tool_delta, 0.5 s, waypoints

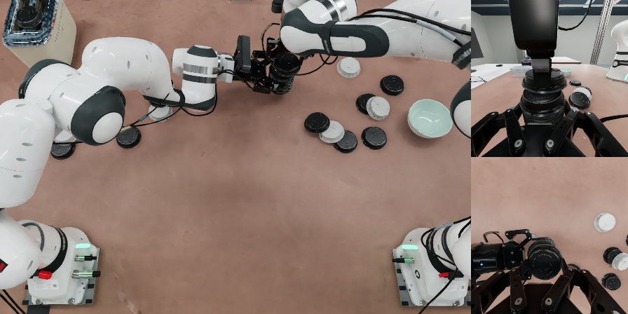R 150 869 647, 0 100 1, 100 0 1, 76. L 145 932 650, 98 22 2, 2 0 -100, 84. Camera 1034, -1 93 36, 100 1 0

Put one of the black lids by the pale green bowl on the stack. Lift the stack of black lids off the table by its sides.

R504486504500499500460 L500500500500500500489
